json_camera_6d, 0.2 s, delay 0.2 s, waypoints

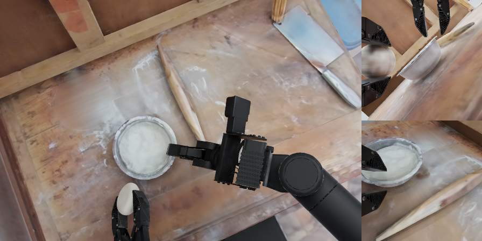R -3 73 1039, -57 -3 82, 79 23 56, 34. L -112 169 990, -8 -91 40, -69 34 64, 53. Camera 1090, 0 -22 -97
{"right": {"position": [-0.003, 0.073, 1.039], "rotation": [0.207, -0.972, 0.114, 0.792, 0.234, 0.564], "gripper": 0.034}, "left": {"position": [-0.112, 0.169, 0.990], "rotation": [0.719, 0.231, 0.655, -0.691, 0.340, 0.638], "gripper": 0.053}}

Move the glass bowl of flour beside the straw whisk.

{"right": {"position": [-0.011, 0.073, 1.048], "rotation": [0.200, -0.974, 0.105, 0.796, 0.224, 0.562], "gripper": 0.032}, "left": {"position": [-0.113, 0.169, 0.990], "rotation": [0.721, 0.232, 0.653, -0.689, 0.342, 0.639], "gripper": 0.032}}
